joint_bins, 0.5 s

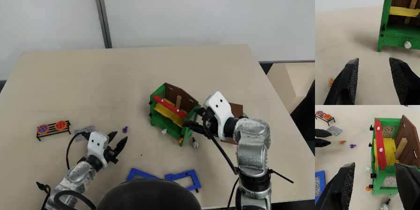R joints -51 -34 -9 -22 -7 80 76, 347 -110 208, 59 68 -44, 76 -65 1, 46. L joints -15 41 -13 -14 -43 18 -6, 353 99 100, 84 -52 -16, -52 -85 7, 37. Camera 19 2 671, 63 -3 -78, -2 -100 2

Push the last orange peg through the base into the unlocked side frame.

205 175 86 127 146 38 100 148 126 123 129 114 116 167 180 111
